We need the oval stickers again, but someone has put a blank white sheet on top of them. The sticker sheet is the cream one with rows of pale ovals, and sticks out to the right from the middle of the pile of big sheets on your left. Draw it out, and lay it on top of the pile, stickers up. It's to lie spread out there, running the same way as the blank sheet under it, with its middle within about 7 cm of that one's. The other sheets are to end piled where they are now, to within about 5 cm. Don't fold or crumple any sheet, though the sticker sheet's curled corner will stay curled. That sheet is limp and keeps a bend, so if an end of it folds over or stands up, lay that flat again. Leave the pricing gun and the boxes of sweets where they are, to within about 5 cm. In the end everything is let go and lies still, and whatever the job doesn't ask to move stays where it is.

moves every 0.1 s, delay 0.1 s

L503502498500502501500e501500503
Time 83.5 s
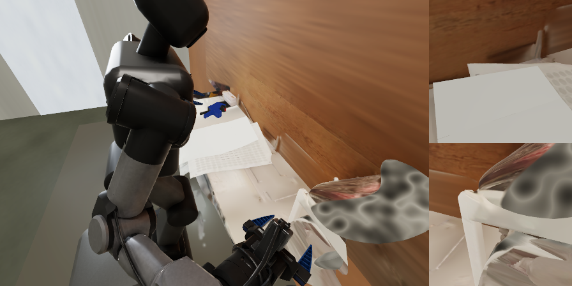C539 R543621311573526563566498425101e441609308 L480627505595529493493500400101e392606451

L512509494502506503500e504500512
L524519487504513505500e508500523
L532527481506519508500e512499534
L534535476508523511500e517497542
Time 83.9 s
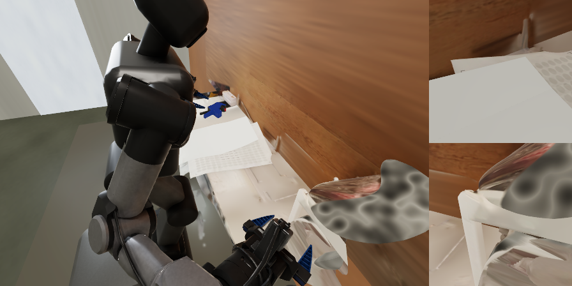C539 R543621311573526563566498425101e441609308 L487634500591537479476504403101e395605459

L531541475512527514500e521494547
L522547478515529516500e525489550
L511549486518530518500e528484550
L497549498520530521500e529479548
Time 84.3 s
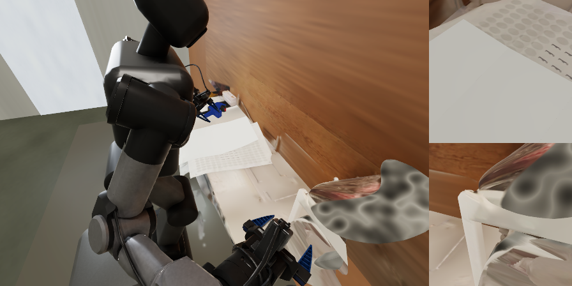C539 R543621311573526563566498425101e441609308 L496653492566563458438513423101e404601477

L485544513522529521500e529475545
L475538529523527521500e527472539
L469529541523523521500e524471533
L468517548522519519500e520471527
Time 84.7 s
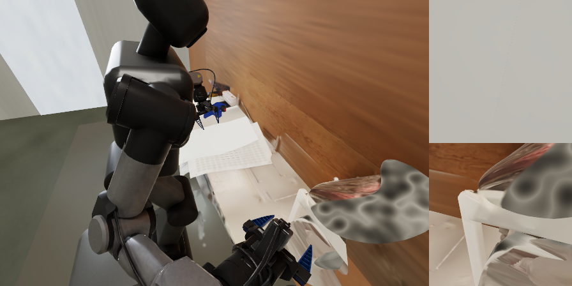C539 R543621311573526563566498425101e441609308 L487670503526590466410509457101e414591493

L470508547518515516500e516475520
L475502540513511512500e511480514
L485499525508506507500e506488508
L494499510504502503500e502495503
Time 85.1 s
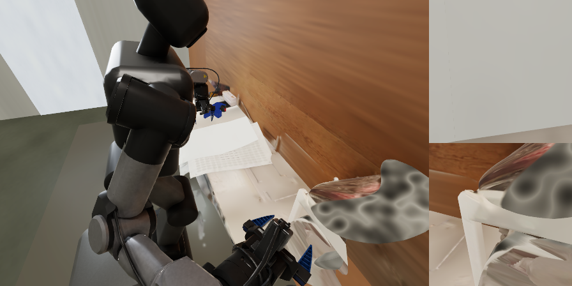C539 R543621311573526563566498425101e441609308 L477672519505598483404500473101e419583500

L499500502
hold
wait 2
R500502503500500501500e500500500
R500508510500499505500e499499498
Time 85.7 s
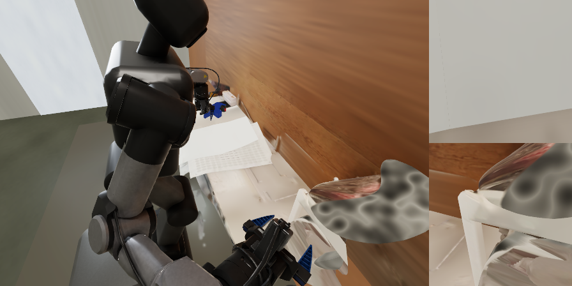C539 R543622311573527563566498425101e441609308 L476672519504599484404500473101e420582501

R500516520499497511500e498497496
R499522528498496515500e497495493
R496525535498496516500e496494493
R491527541498496517500e494493493
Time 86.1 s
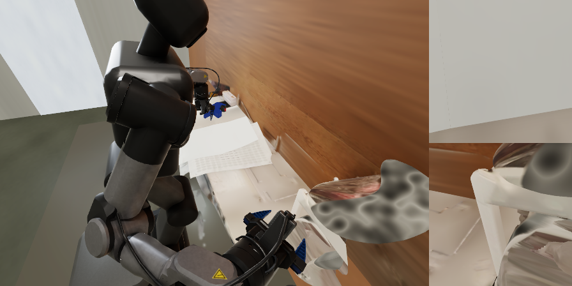C539 R543630322564541565567511427101e440607306 L476672519504599484404500474101e420582501

R487527544497497518500e494493492
R484524546497497517500e494492492
R481520547498497515500e494492492
R479515545498498513500e493491492
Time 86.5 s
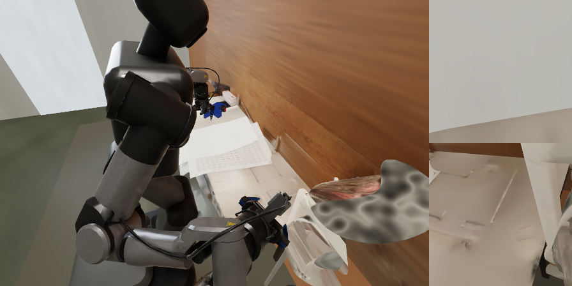C539 R537641339550558564564525427101e438605303 L476672519504599484404500474101e420582501

R478510543499499510500e493491493
R479505539500499508500e493492494
R480503533501500507500e494493495
R485500525501500504500e495495497
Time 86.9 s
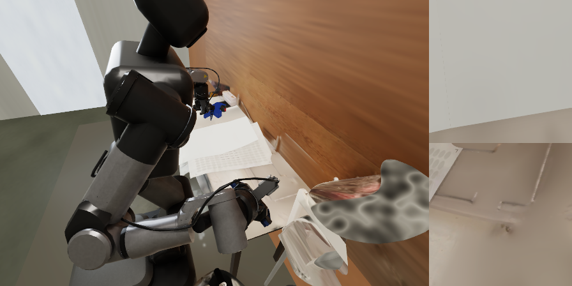C539 R530643355543564564559533427101e436602301 L476672519504599484404500474101e420582501

R490499515e496496498
R496499506e499498499
R498500501
hold
